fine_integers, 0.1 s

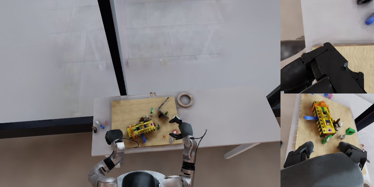R 308 -181 149, 30 75 -59, 90 -2 43, 55, tips -14 43 129, -15 107 126, -47 34 57. L 272 146 68, -3 11 -99, 100 0 -3, 11, tips 22 69 118, 26 86 123, 51 33 44. Camera -41 -21 1173, 49 0 -87, -3 -100 -2
30797,-18135,14857,-16477,-19779,-12509,5482,-1384,4268,12878,-1539,10668,12611,-4734,3447,5686,27249,14627,6774,-21487,-21471,-824,1074,2213,6863,11798,2626,8626,12281,5102,3324,4444

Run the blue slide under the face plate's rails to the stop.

30801,-18145,14846,-16458,-19780,-12515,5994,-1383,4276,12878,-1522,10601,12606,-4734,3447,5684,27537,14735,7178,-21536,-21557,-1081,0,2231,6808,11814,2648,8695,12306,5102,3324,4442
